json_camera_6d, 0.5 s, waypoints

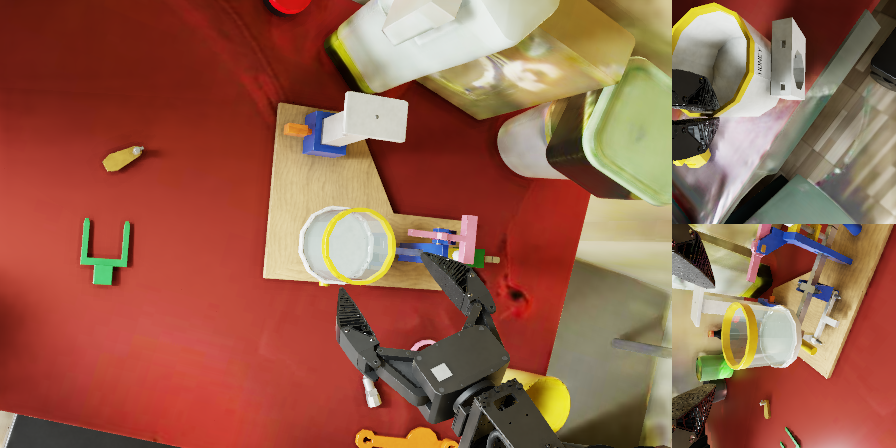R 43 43 741, -48 -66 57, -88 34 -34, 92. L -519 90 584, -43 -23 87, -88 31 -35, 4. Camera 868, 37 -1 -93
{"right": {"position": [0.043, 0.043, 0.741], "rotation": [-0.032, 0.667, 0.744, -0.877, 0.339, -0.342], "gripper": 0.092}, "left": {"position": [-0.519, 0.090, 0.584], "rotation": [0.191, 0.922, 0.336, -0.883, 0.311, -0.351], "gripper": 0.004}}

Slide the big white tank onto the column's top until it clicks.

{"right": {"position": [0.043, 0.043, 0.741], "rotation": [-0.033, 0.667, 0.745, -0.876, 0.339, -0.343], "gripper": 0.092}, "left": {"position": [-0.404, -0.059, 0.575], "rotation": [0.036, 0.941, 0.336, -0.909, 0.170, -0.380], "gripper": 0.000}}
